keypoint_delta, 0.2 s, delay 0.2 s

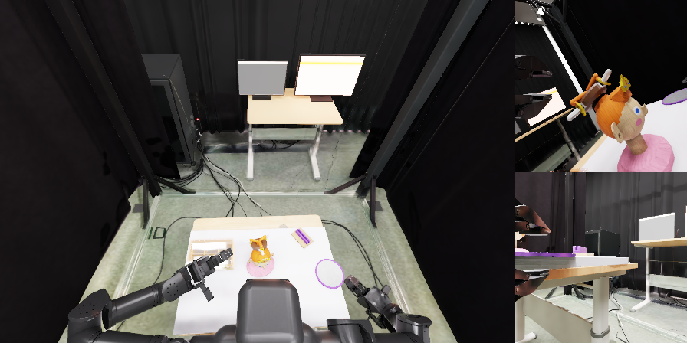R 497 1205 375, -61 0 79, 0 100 0, 40. L -107 990 420, 85 0 53, -27 86 43, 22. Camera 1211, 2 73 68, 100 -2 0

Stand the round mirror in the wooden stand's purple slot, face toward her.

R495501505501509500501492500 L500500500499504502501496498
